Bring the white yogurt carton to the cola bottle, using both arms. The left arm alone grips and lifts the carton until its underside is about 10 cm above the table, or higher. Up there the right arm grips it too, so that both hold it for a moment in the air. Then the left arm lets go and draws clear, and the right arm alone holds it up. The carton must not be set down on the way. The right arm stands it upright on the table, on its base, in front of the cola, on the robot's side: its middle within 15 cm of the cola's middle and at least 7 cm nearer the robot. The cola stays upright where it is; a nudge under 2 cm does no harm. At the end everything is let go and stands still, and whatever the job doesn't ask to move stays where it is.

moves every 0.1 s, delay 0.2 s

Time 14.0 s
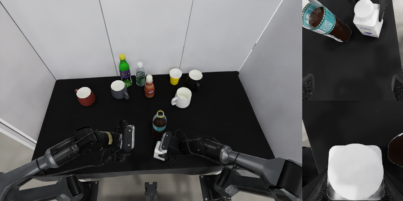C557 R511693310442579520532500595057 L479664310545584530494537407098

R503510494498499497519
R504511493498499497500
R504511493498498497500
R504510493497498497500
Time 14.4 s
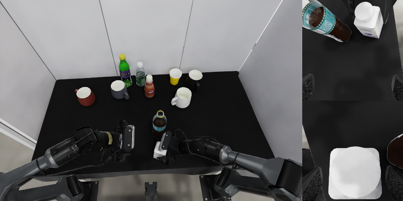C557 R511692311441578521532499595079 L479664310545584530494537407098

R504510494498499497500
R503507495498499498500
R502505496
R501502498
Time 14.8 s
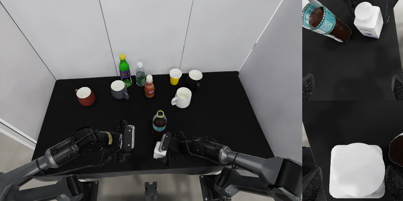C557 R511694310442579519531499595079 L479664310545584530494537407098

hold
hold
hold
hold
hold
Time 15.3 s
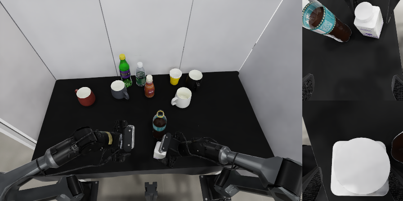C557 R512695309443580519531500595079 L479664310545584530494537407098

hold
R506493498500500500520
R512487496500500500520
R525472491500500500511
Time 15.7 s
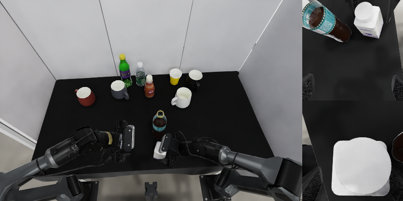C557 R512695308443580518530501595089 L479664310545584530494537407098

R535461489
R536458489
R533460490
R524468494
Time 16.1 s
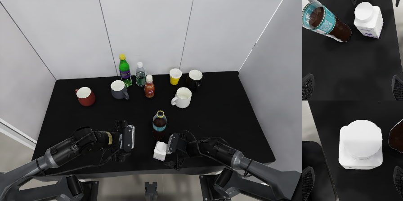C557 R522686305444581516529501596099 L479664310545584530494537407098

R518476496
R510484499
R504489501503500501500
R501491502503501501500
